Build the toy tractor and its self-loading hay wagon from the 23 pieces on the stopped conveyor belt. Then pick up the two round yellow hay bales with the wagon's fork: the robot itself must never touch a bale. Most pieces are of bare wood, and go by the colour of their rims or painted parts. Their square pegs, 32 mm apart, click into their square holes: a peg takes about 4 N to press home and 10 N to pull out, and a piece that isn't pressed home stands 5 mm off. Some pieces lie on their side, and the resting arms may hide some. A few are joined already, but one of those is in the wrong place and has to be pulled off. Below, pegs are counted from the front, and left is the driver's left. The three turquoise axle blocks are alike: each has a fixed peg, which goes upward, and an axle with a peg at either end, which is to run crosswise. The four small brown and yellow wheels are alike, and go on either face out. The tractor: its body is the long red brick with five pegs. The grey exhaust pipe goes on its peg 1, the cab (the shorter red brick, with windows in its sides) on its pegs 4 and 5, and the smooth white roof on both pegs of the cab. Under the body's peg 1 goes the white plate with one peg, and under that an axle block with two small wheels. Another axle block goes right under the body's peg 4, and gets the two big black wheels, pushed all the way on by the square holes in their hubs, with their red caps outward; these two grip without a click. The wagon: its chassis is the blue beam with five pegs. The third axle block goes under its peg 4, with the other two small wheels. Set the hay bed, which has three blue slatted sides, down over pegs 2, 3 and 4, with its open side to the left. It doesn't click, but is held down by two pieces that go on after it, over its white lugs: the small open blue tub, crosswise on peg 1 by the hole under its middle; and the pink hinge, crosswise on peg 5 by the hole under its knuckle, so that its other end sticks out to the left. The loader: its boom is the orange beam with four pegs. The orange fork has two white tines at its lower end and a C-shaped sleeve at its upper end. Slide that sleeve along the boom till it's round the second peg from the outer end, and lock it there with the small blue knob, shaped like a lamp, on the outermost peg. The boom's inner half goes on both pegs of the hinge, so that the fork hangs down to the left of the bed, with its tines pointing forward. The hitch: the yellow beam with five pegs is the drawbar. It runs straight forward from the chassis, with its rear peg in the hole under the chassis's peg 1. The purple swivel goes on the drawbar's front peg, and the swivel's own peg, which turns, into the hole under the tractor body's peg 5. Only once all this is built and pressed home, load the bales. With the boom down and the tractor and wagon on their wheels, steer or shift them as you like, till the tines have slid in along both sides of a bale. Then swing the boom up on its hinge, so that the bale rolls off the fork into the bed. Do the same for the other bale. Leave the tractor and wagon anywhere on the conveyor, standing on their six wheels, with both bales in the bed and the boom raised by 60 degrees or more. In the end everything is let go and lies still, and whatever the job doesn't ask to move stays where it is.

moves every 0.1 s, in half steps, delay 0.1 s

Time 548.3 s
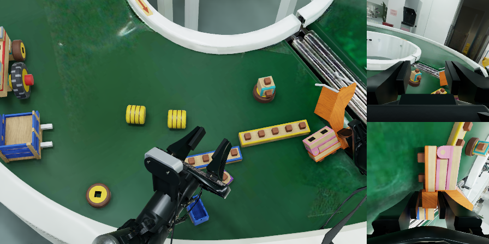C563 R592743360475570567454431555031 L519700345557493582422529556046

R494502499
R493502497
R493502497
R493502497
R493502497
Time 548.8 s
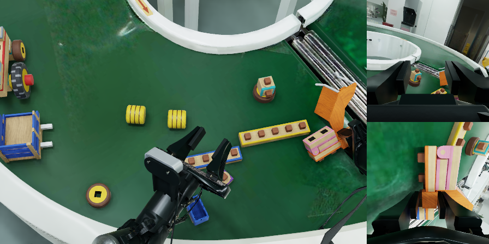C563 R592743360475570567454430555031 L519700345557493582422529556046

R496502499
R496502499
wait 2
R498500498500500500514
R498500498500500500510
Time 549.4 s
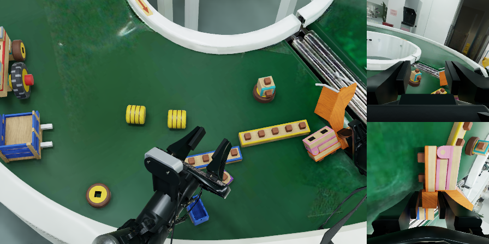C563 R592744360475570568455430556031 L519700345557493582422529556046

R498500500500500500507
hold
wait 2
R507484484
R514470467
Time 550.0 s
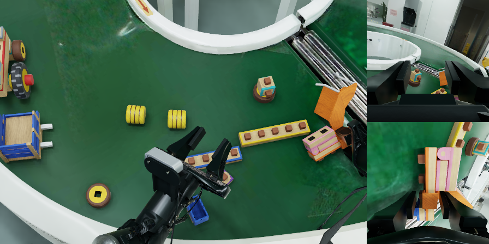C563 R591744360475570567455430556040 L519700345557493582422529556046

R519458455
R520452451
R517460456498500498500
R514472460495498495500
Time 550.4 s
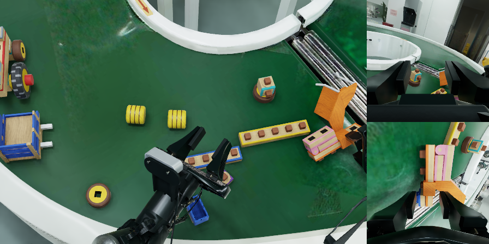C563 R594737354477569569454430555040 L519700345557493582422529556046

R506494480492492479500
R502510498490486463500
R497498517496480452500
R497476533505478444500
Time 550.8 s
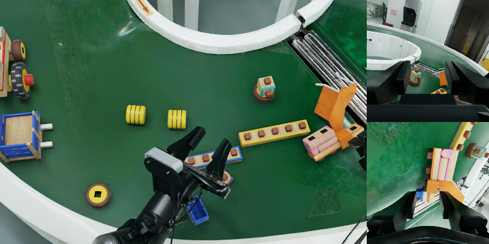C563 R594735350481575564442439554040 L519700345557493582422529556046

R498448547514478440492
R499430555522480438492
R495412564530480439492
R490402571536480437500
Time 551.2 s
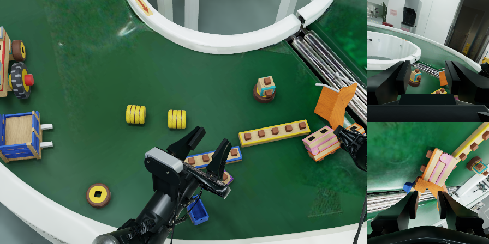C563 R590731355493577563418459540032 L519700345557493582422529556046

R473406585541476441500
R459412596546472444500
R430442606547466451500
R407470611546460458500
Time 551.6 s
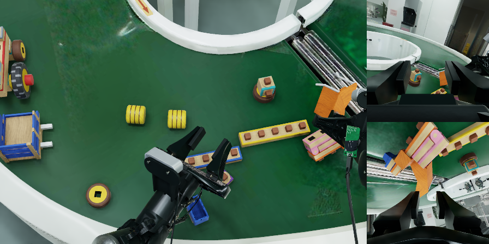C563 R584721365503568573404482521029 L519700345557493582422529556046

R390502600541456469500
R381516588536454478500
R389518568532458487500
R401512555529462492500
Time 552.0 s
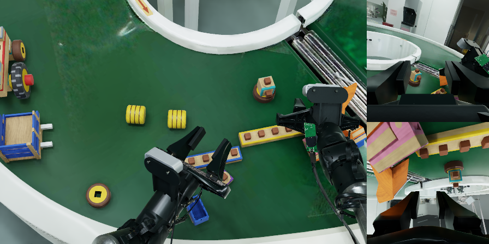C563 R568730377497560580400496499029 L519700345557493582422529556046

R413504543525466495500
R417498535525470501500
R439480529523476503500
R458462523521484504500
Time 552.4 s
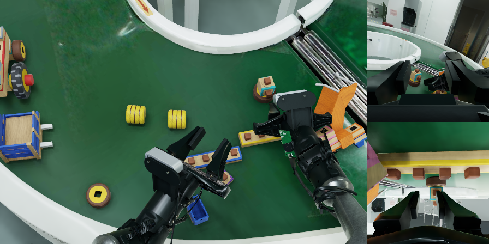C563 R557740380488558581401501484029 L519700345557493582422529556046

R472450522520488506500
R476444521520490506500
R477446519520492506500
R479450519520492506500
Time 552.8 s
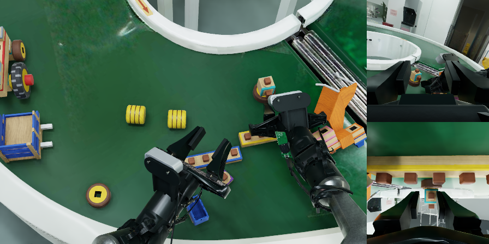C563 R555741381486557581402501482029 L519700345557493582422529556046

R481456516517492505500
R486466511511494504500
R493476506507496503500
R496486503
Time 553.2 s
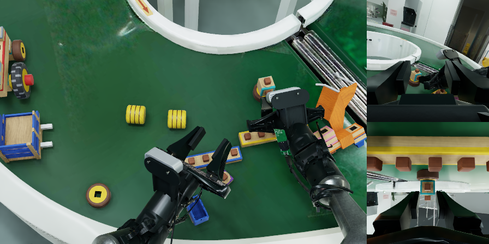C563 R553737383482551584402501478029 L519700345557493582422529556046

R500492500
R502496502
R504498501
hold
